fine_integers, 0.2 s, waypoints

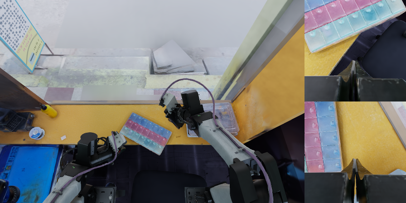R 321 -89 79, 37 57 -73, 83 -56 -3, 0. L 193 120 50, 46 -69 -56, -82 -58 4, 0. Camera 33 -19 844, 44 1 -90, 0 -100 -1
32059,-8934,7919,-23277,-12197,-8958,0,19268,12029,5024,21681,-10931,11151,0

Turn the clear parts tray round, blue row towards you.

32252,-6933,7119,-22012,-13113,-9220,0,20071,11432,6024,20795,-11371,11853,0
